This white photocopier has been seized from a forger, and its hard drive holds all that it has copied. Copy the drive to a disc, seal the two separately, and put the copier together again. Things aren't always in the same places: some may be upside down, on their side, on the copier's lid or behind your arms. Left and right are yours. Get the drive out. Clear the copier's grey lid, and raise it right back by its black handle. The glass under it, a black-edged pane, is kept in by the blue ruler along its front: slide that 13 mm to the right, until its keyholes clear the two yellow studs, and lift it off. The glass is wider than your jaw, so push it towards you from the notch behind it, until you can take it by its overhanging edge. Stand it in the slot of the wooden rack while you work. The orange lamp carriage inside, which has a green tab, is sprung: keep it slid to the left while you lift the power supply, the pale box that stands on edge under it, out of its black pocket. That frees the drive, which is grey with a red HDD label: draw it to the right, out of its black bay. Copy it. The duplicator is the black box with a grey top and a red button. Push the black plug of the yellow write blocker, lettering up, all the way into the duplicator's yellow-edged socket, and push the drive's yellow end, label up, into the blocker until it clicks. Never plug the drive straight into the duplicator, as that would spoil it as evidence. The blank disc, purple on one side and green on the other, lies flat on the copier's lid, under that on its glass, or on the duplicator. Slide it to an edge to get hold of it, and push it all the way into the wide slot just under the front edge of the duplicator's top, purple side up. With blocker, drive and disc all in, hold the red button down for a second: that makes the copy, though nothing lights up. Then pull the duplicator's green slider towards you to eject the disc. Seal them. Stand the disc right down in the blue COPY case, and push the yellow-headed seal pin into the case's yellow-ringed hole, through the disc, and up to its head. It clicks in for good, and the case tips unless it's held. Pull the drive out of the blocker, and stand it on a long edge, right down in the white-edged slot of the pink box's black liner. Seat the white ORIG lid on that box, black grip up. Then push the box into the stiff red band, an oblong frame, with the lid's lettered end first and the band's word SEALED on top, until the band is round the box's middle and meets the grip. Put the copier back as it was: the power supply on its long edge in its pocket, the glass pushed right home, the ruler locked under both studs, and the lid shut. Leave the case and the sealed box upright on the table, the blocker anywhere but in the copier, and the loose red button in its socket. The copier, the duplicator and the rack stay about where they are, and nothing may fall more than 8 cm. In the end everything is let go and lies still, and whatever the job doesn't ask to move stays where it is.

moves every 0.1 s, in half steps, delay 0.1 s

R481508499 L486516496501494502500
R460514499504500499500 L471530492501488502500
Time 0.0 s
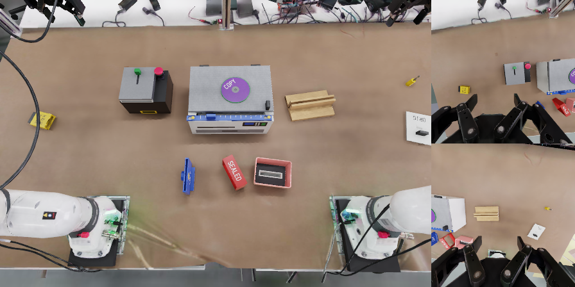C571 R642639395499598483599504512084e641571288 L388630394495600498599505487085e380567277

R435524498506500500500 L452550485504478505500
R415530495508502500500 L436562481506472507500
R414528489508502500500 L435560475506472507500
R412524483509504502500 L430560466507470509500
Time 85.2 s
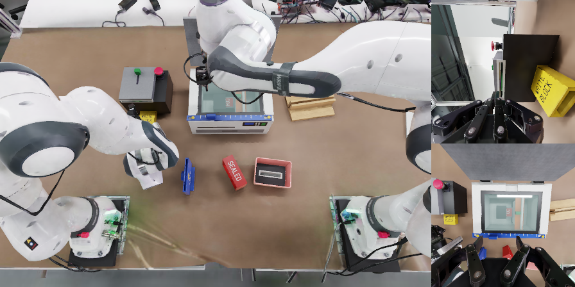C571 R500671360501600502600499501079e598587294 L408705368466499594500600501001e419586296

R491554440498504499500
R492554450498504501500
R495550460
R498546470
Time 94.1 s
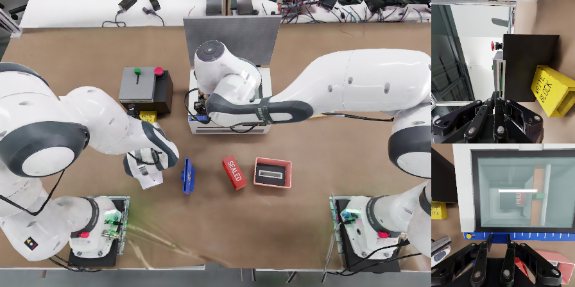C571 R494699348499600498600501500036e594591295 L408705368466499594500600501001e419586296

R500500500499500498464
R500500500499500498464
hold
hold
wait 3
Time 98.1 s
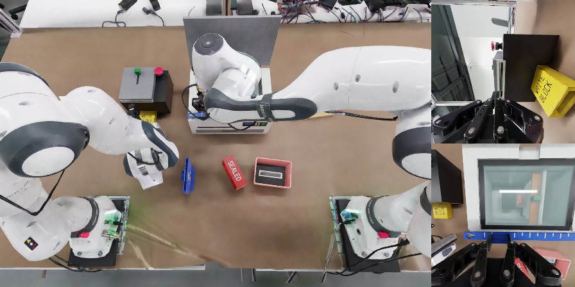C571 R493693349499600499600501500036e594590294 L408705368466499594500600501001e419586296

R511518495
R512516497
R508512500
R505506503
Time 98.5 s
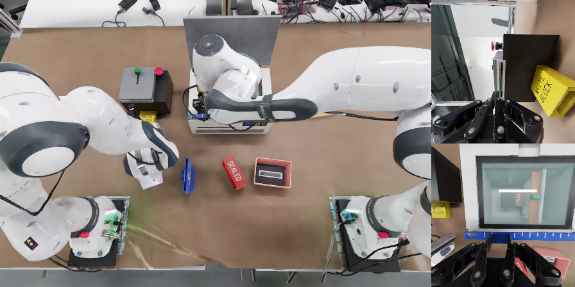C571 R494694348500600498600501500036e595590294 L408705368466499594500600501001e419586296

R501502504
R499500504
hold
hold
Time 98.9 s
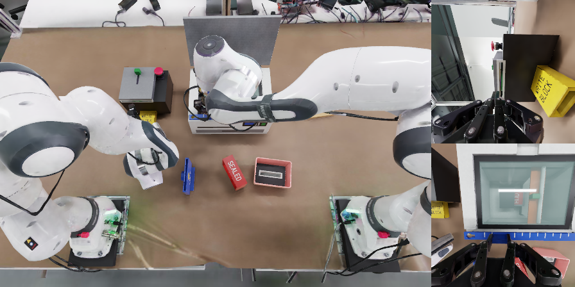C571 R495695348500600498600500500036e595590294 L408705368466499594500600501001e419586295

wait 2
R512486499
R528472496500502500490
R552456493500504500490 L516490498495500504500
R576440491 L531480493488502508500
R573444487502504499490 L531478493488502510500
R585446486 L543466492482502511500
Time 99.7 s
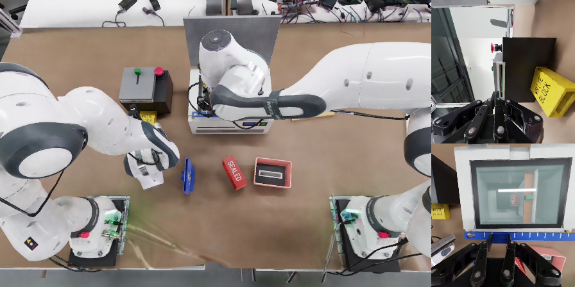C571 R499690349499600498600501498036e598586293 L410704367467500595498600499001e418585294

R592452486502504499490 L549458488479500514500
R601456488 L556452484476500517500
R578468490 L540460487480500512500
R581472493502502499490 L543462490480502512500
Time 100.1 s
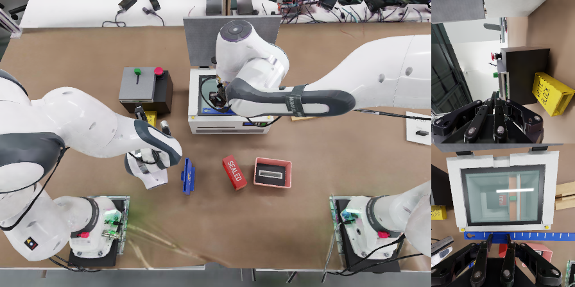C571 R510684349499600498600501495036e606579288 L418700367469506595491599490001e413579288

R586476494502504499490 L545466491477502515500
R597478497 L554468493474502518500
R582480497 L548472495479502514500
R587482500 L555472503479504514500
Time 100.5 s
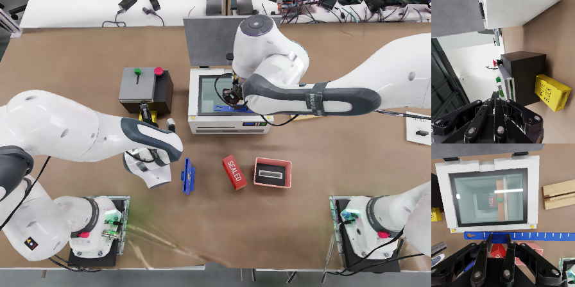C571 R522681349500600498600500493036e613575284 L425694366471513595483597481001e407573281

R591486499502502501490 L560476508477504515500
R600488501 L568480512474504518500
R583490499 L558484513477502513500
R585492499 L561486518477504513500
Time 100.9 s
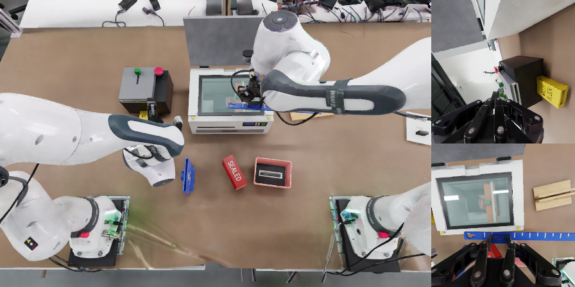C571 R534680351500600498600500492036e620571279 L433690366474520594474593473001e402570276

R587496498502502501490 L564488519475504515500
R596498500 L571488522473506516500
R580498498 L562490520477504513500
R582500497 L563492524477506513500
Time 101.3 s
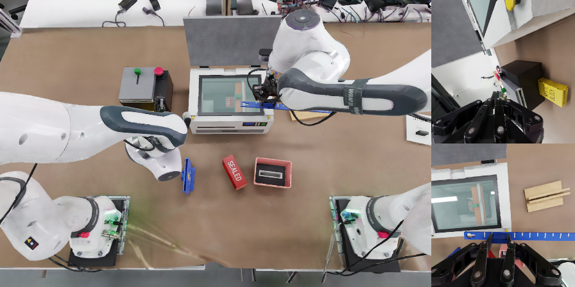C571 R546681352500600498600500491036e625569275 L441688368475528593465587465001e400569274

R584502497 L565494525475508515500
R593506498 L573494529473510516500
R576502497 L561496524479506512500
R578506497 L564496528477508513500
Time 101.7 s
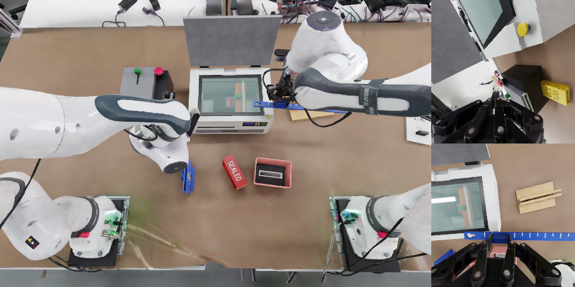C571 R558683353500600498600500490036e630567272 L449686371478535591457580459001e399569274

R579508494 L567500531475510513500
R588512496 L577502536471512516500
R569506495 L561504532479508512500
R571510494 L564508536479508512500
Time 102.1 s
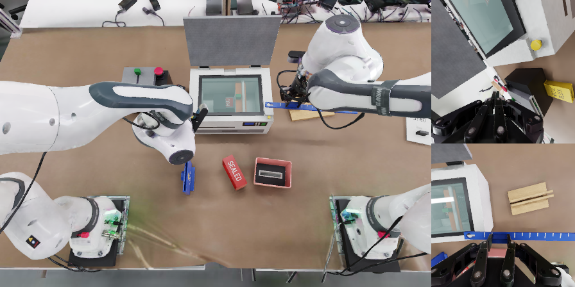C571 R570686354500600498600500490036e633566269 L457683375481542589448572454001e399569275

R573514492 L569516537475510513500
R583520491 L578522540471512516500
R564512492 L565522538476508511500
R568516491504496501490 L566522542476510511500
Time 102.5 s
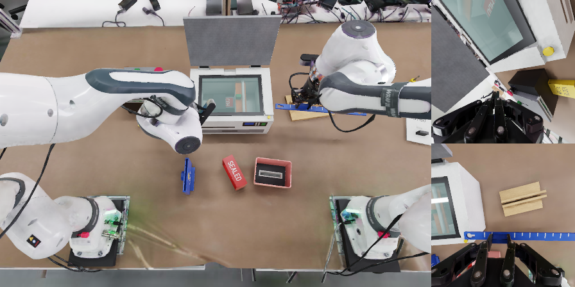C571 R580691354499600498600501490036e636566267 L465681378483549586440564452001e400570276

R570520490504496501490 L570524542475512513500
R580526490504494501490 L579522544471516516500
R566518490504496501490 L565520540478512510500
R566522490504494499490 L567520539478512510500
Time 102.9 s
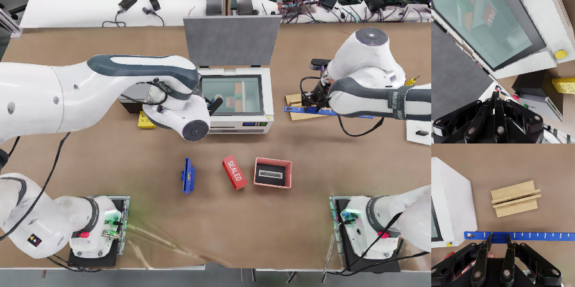C571 R590696353498600498600501491036e638566266 L472681382485556582432554450001e402571280

R567528487506494498490 L569522539476512511500
R575536485506494498490 L576522541473516514500
R565528488506494498490 L567520537477512508500
R565532486505492496490 L570522540477514508500
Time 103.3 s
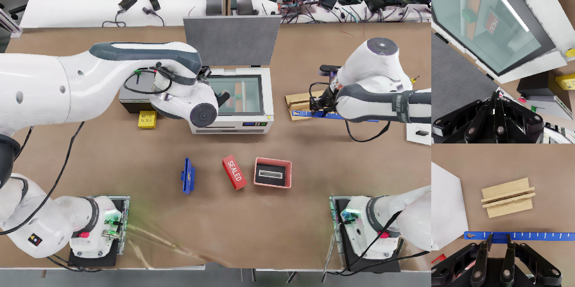C571 R599702352498600498600502491036e639566266 L479680386486562577426545451001e404573284

R564538484505492496490 L572524540476516509500
R570548482505492496490 L578524540472520512500
R556538486503492497490 L566524535477514508500
R554546485503492495490 L569524539476516509500
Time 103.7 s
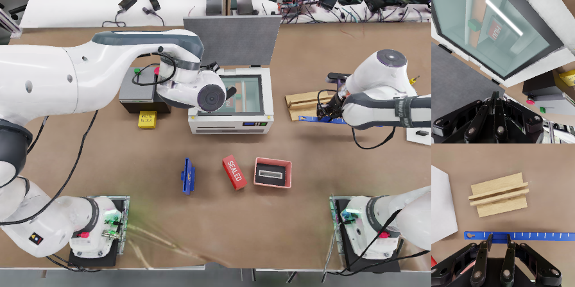C571 R607709349497600499600503492036e640566266 L485680389488569572419535453001e406576288

R552556485503490495490 L574526539472520510500
R548558486503490495490 L573526537472520510500
R549570484503490495490 L580526546470524511500
R549576484500490494490 L585530549466528512500
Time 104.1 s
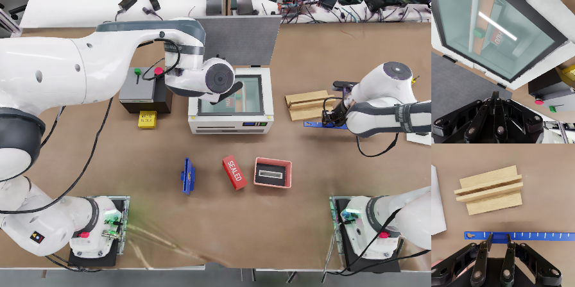C571 R614716346496600501600504494036e640566268 L493680393491575565413525458001e409579293

R538576489500492494490 L586536548462532513500
R529572492499492496490 L584540547460534513500
R516564499499494496490 L577546545460534511500
R509558504 L569552539460534511500
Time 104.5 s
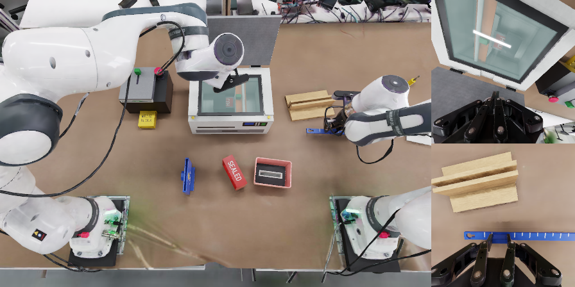C571 R619725343498600501600503496036e638567276 L501680398494584553405512471001e412585300

R504542505 L554548530469524507500
R498532509 L546550524470522504500
R494524510 L540552518472522504500
R491520513 L535550513472522504500
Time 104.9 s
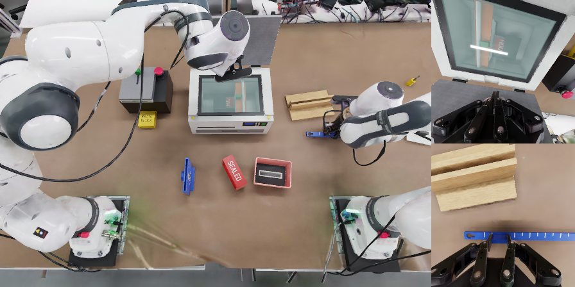C571 R621731342498600501600502496036e635569283 L507684401497591542401504483001e414592308

R491516511 L528542511476516503500
R491518511 L524542510477514500500
R493518510 L523542506479512500500
R493520512 L520546505477514500500
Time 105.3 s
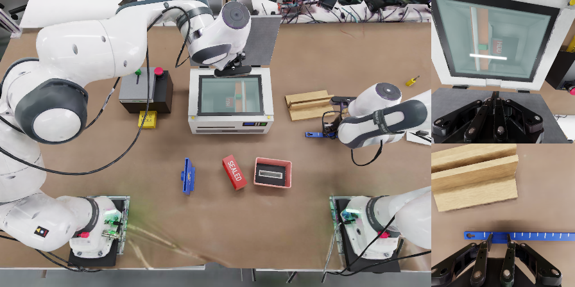C571 R621733342498600501600502496036e634570285 L509687402498594535400500492001e415597311

R493520512 L518548503477514500500
R495520512 L518546505479512500500
R494518510 L518540505483508499500
R494516510 L518534503487504498500
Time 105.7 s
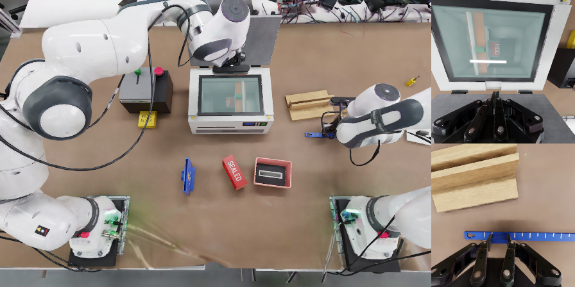C571 R621734342498600501600502496036e633571286 L509689403498596529400499499001e415599314

R494516510 L516530499489502497500
R494516510 L514526498489500497500
R494516510 L512526499491500498500
R494516510 L511522503493500498500
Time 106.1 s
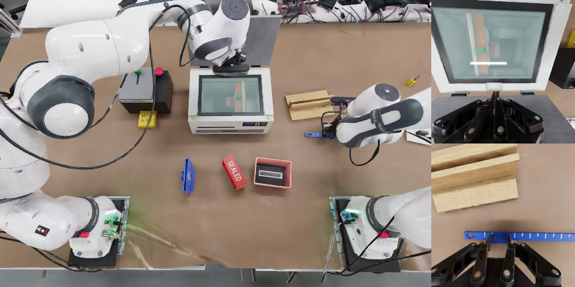C571 R621734342498600501600502496036e633571286 L510691402499596526400499501001e416601315

R494516510 L510516506
R494516508 L507508504
R494516508 L504500501
R496516507 L502494499
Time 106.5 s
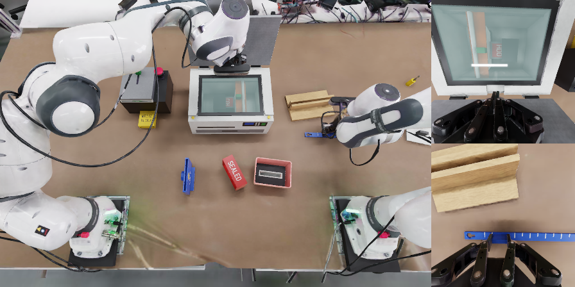C571 R621734342498600501600502497036e633571286 L511694403500597523400500501001e417604317

R496516507 L501492496
R496516507 L499494496
R496516507 L497496497
R496516507 L495498497
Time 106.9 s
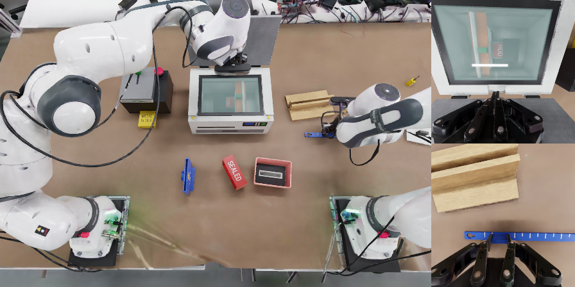C571 R621734342498600501600502497036e633571286 L512694403501597523400500501001e417605317

R496516507 L494498500
R496516507 L494498500
R496516507 L494498500
R496516507 L494498500
R496516507 L494498500
R496516507 L495498497
R496516507 L497500497
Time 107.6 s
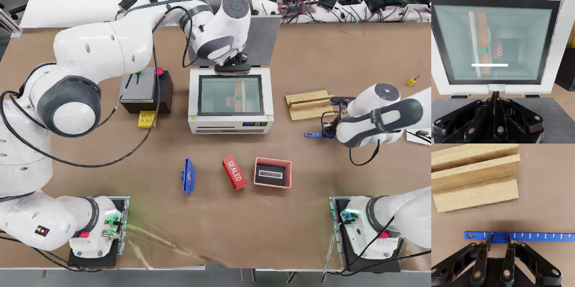C571 R621734343498600501600502497036e633571286 L512693403500597524400500501001e417604317

R496516507 L497502497
R496516507 L497502497
R496516507
R496516507
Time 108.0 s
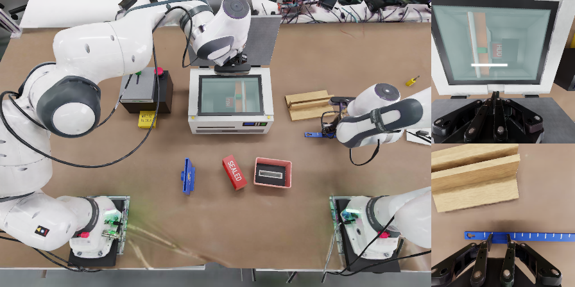C571 R621734343498600501600502497036e633571286 L511693403500597524400500501001e417604316

R496516507
R497508503
R500500500500498500490
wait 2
R500500500500498500526
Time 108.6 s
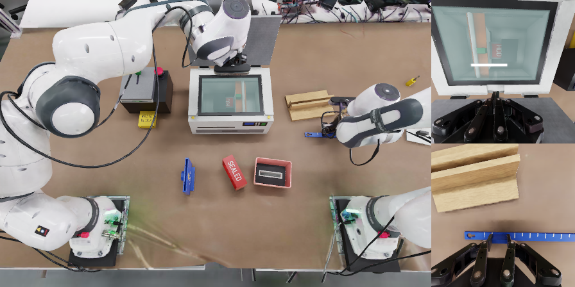C571 R621734343498600501600502497036e633571286 L511693403500597524400499501001e417604316

R500500500500498500526
R500500500500498500526
R498500501500500500519
R498500501500500500506
